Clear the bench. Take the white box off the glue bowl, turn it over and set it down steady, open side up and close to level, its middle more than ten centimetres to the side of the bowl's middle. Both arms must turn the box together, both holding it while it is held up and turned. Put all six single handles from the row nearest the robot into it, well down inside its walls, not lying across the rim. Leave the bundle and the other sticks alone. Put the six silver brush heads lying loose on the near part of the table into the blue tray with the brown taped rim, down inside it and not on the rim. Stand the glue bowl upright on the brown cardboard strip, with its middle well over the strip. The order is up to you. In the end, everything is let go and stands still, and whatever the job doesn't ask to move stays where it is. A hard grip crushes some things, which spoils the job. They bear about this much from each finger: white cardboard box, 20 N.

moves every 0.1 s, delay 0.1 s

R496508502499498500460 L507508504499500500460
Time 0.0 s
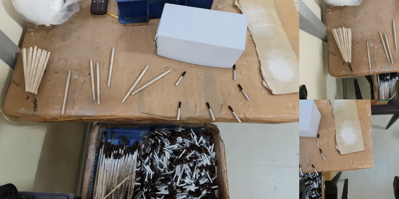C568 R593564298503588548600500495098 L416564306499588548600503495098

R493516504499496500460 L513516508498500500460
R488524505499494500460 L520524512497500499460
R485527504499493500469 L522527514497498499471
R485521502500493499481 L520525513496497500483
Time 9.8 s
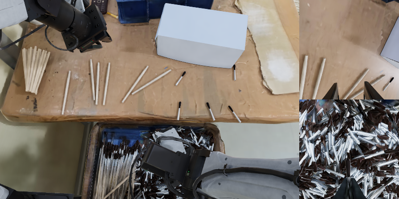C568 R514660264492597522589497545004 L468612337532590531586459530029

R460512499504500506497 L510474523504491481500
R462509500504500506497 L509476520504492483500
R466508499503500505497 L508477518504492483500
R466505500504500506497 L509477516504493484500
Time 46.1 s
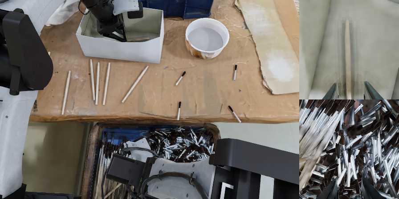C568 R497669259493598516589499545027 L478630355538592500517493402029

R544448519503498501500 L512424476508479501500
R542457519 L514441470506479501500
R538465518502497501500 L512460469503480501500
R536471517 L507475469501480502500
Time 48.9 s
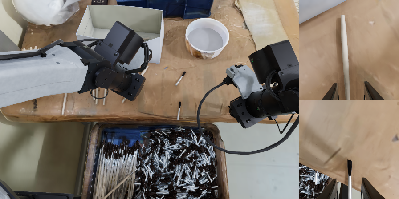C568 R554635295488597522589500546027 L487635314521592533585500447029

R501514495 L498509499
R500515495 L497510500
R500515494497500500500 L496510501501499502500
R501512494 L496507500
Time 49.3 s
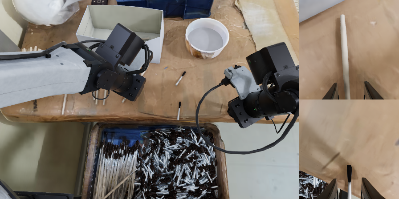C568 R554637296488597523589500547027 L487637315521592533585500447029

R502510493 L497505499
R502508494 L497502499
R502507494 L497502499
R502507493 L497502499
R502507493 L497502499
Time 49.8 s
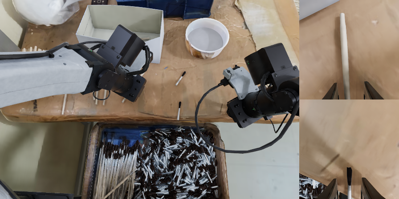C568 R554639296488597522589500547027 L487638315521592533585500447029

R502506494 L497502498
R502504496 L496502498
R501504496 L496502497
R501504496 L496502497
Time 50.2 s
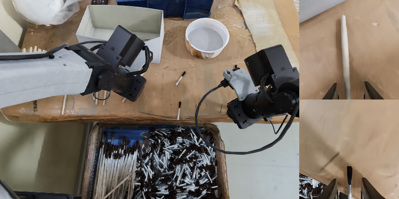C568 R554639296488597522589500546027 L487638316521592534585500448029

R501504496 L496502498
R501504496 L496502498
R501504496 L497502498
R501504496 L497502498
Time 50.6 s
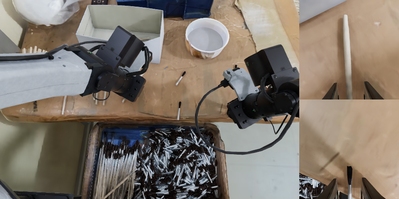C568 R554639296488597522589500546027 L487638316520591535585501448029

R501504496 L498502498
R501504496 L499502498
R501504496 L499501498
R501504496 L499501498
R501504496
R501504496
R502504496499500500472 L500501499499500500470
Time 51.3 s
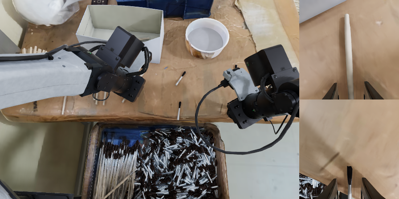C568 R554639296488597522589500546027 L486638316520591535586502448029

R501504496499500500472 L500501499499500500470
R502505495498500500492 L502501499499500499491
R502505495 L503498499499500499495
R502504495 L502498499499500499495
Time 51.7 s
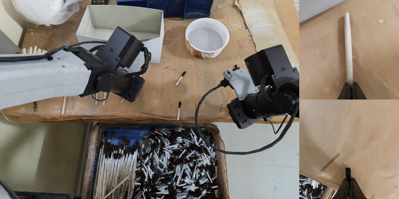C568 R554639296488597522589500547004 L486638316518592536586503449006

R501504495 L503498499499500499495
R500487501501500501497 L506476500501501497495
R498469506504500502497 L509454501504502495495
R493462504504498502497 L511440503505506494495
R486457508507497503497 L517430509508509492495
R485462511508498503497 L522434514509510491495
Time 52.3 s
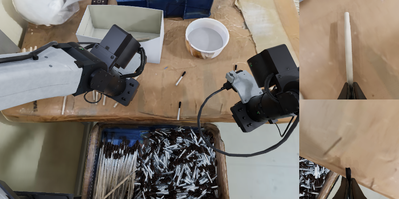C568 R555636292489598518588501547004 L481633310514595530585504448006

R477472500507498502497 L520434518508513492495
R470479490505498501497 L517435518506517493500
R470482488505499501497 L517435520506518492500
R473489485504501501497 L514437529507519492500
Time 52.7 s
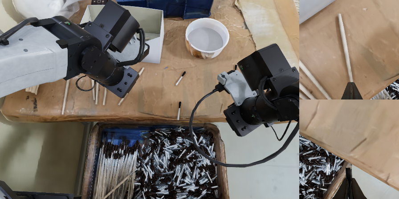C568 R547631288487597519586501552004 L482621311515595527579505439000

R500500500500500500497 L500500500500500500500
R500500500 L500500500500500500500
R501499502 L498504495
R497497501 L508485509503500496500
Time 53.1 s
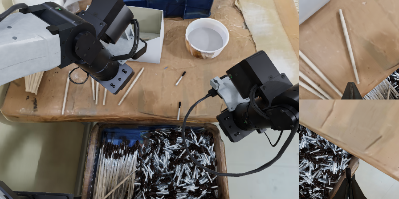C568 R544631286487598518586502551004 L479620310513597522576504435000

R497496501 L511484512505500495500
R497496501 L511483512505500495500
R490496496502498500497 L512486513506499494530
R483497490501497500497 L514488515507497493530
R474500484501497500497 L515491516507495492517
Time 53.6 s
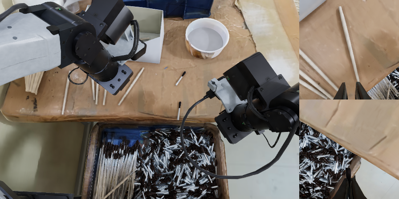C568 R542631285487598518585502553004 L479620310513597522576504435020

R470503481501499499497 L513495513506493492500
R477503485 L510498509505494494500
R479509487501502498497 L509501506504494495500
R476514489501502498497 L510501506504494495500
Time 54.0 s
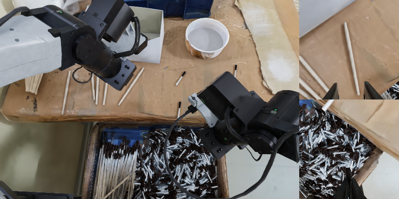C568 R533633278486598516581502558004 L482620314517594528580504440029

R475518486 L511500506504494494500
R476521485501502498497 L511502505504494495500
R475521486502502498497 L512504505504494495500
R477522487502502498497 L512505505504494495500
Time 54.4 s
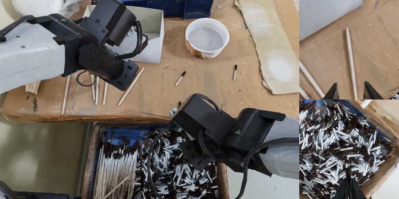C568 R524640272487598515580501560004 L483621315518593533583503444029

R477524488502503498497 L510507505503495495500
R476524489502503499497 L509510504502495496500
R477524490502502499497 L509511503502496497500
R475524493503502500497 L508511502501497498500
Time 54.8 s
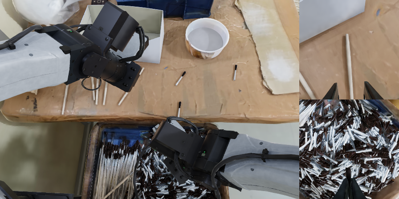C568 R516650265490599514579500561004 L485624316520591537586502449029

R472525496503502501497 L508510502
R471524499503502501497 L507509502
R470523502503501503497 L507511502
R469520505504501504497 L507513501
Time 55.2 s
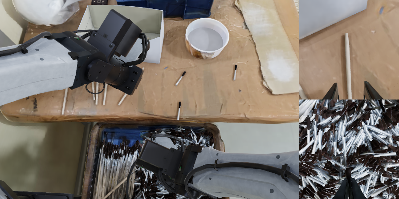C568 R511661261492599513579498561004 L485627316519591537587502451029

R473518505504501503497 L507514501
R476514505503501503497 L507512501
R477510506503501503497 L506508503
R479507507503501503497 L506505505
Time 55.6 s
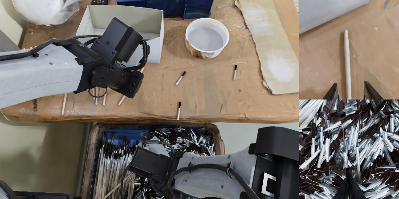C568 R506669260492599513579499561004 L485632316519591537587502451029

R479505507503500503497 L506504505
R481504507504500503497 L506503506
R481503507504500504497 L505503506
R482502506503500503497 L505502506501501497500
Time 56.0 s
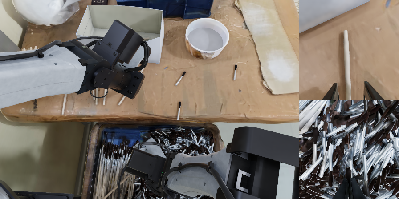C568 R504673260491599513579499561004 L486633316519591537587502451029

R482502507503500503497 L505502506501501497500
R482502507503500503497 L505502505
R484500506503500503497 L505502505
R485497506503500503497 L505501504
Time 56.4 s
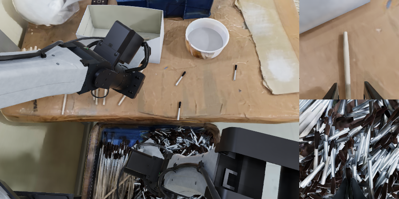C568 R503675260491599513579499561004 L486634317519591537587502451029

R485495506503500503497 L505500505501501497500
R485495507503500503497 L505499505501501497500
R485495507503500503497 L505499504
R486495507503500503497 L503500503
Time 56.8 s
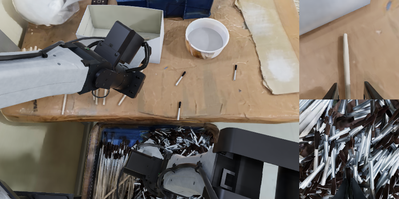C568 R502675260491599514579499561004 L486634317519590538587502451029

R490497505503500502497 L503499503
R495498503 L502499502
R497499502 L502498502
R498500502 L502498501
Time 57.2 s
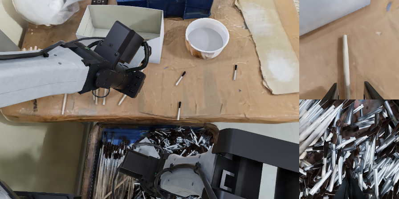C568 R500675261489598516579499561004 L487635318520590538587501451029

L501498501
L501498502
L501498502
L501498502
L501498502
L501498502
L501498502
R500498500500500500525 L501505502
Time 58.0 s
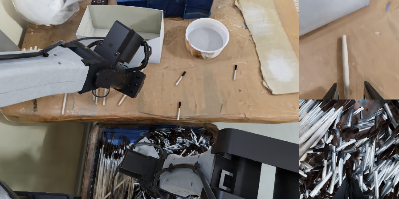C568 R499675262489598516579499561004 L487635318521590538587501450029

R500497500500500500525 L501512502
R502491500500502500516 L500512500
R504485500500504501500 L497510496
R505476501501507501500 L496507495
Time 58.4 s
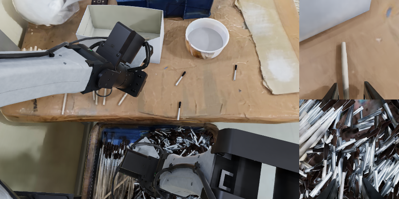C568 R500675262489598516580499560027 L488636319522589539587500450029

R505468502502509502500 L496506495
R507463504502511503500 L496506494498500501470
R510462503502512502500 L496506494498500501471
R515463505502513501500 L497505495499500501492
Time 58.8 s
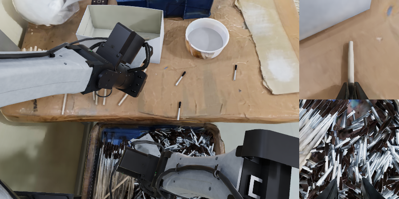C568 R500666263490598518584499554027 L488637319522589539587500450006

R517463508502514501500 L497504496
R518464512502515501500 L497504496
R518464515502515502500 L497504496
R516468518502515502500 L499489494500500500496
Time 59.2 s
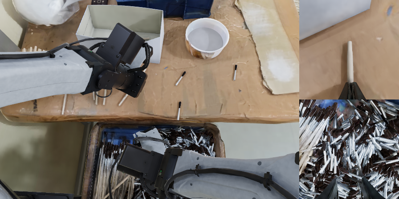C568 R504656264493598520590498543027 L488637319522589539587500450004

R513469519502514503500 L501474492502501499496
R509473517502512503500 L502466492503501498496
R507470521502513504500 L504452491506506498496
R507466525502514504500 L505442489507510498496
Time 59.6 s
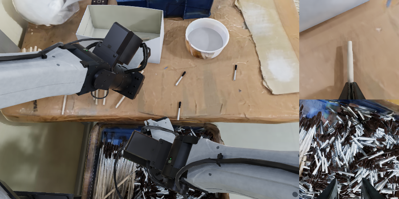C568 R509649268496598521595497531027 L486634316521591537587501450004

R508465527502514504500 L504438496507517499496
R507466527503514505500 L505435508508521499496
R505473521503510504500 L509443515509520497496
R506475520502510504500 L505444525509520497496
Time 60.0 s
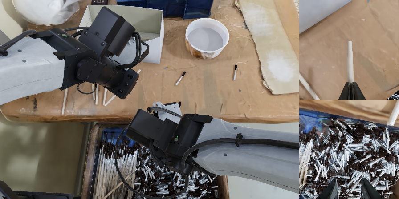C568 R511642275498598522598498518027 L484622313522592533579503438004

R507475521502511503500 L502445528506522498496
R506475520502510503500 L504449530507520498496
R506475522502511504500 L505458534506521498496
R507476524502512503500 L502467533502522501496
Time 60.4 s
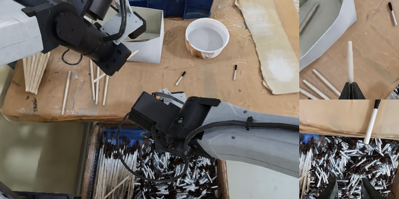C568 R513638280500598522600498509027 L482610320528591531567505426004

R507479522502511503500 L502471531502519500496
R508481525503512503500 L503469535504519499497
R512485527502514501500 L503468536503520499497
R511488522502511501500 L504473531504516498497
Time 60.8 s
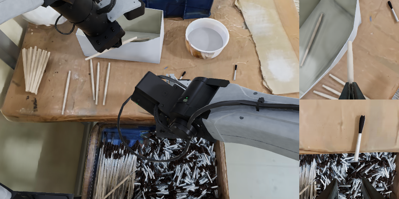C568 R515633286501597522600500498027 L480604329529593522553504416004

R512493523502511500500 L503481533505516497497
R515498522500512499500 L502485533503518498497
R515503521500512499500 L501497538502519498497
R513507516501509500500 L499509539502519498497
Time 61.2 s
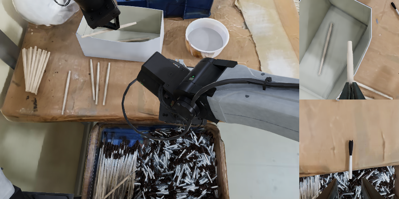C568 R517631294502597524599501486027 L478602339531594516541502409004

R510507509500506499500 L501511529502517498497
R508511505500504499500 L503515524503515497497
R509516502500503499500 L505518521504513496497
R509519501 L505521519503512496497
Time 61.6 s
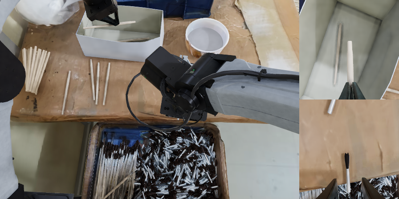C568 R518633297502597525598502481027 L477611349532594509527500404004

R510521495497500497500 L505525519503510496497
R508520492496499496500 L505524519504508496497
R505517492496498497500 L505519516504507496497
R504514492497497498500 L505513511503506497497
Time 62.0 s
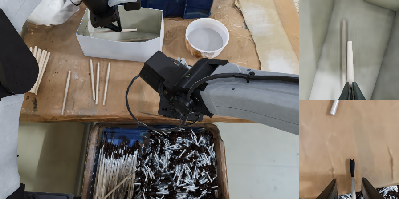C568 R517637298502597525598503481027 L476622353534594506518499402004

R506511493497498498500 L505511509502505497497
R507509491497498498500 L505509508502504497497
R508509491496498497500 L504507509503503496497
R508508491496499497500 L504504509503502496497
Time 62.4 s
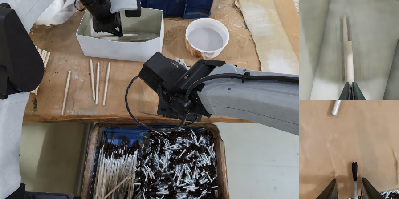C568 R517639298502597525598503481027 L476628354535594504514499401004

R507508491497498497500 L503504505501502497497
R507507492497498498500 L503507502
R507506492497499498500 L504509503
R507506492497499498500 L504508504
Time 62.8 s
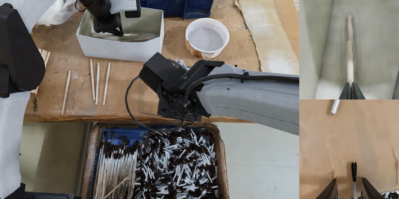C568 R517639298502597525598503482027 L476630356536593505513501401004

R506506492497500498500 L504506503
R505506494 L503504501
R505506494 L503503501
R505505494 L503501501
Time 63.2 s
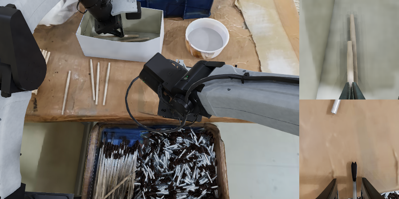C568 R517639298502597525598503482027 L477632356536593505512501401004

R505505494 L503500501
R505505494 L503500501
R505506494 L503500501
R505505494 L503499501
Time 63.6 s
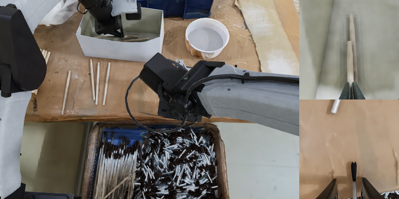C568 R517639298502597525598503482027 L477632356536593505512501401004

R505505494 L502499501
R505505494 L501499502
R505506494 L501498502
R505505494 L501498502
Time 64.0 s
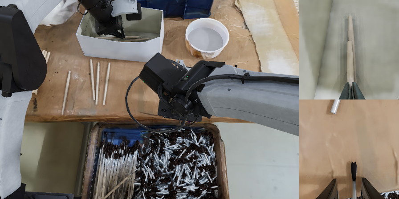C568 R517639298502597525598503482027 L477633356537593504512500401004

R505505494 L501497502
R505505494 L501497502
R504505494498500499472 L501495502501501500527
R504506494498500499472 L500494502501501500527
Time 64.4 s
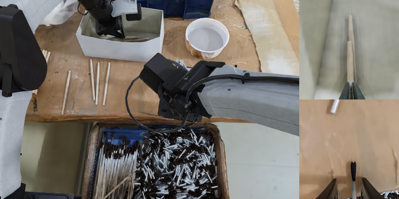C568 R518639298503597525598501482018 L477633356537593504512500401008

R500505495497500500492 L498481500501497500517
R498502496497500501500 L496470498500494501500
R498502496497500501500 L493457495499490502500
R498502497 L491445497501486502500
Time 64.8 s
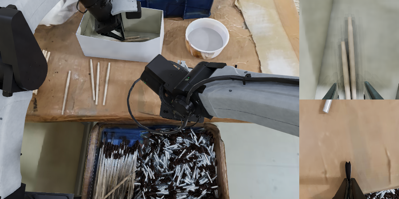C568 R518639297504597525598500482004 L477630356537593503513498401029

R499502497 L490446498503485503500
R494485501500500503497 L484440495503481504500
R490469505502500506497 L479434491503477504500
R489462503502498506497 L474439485502473505500
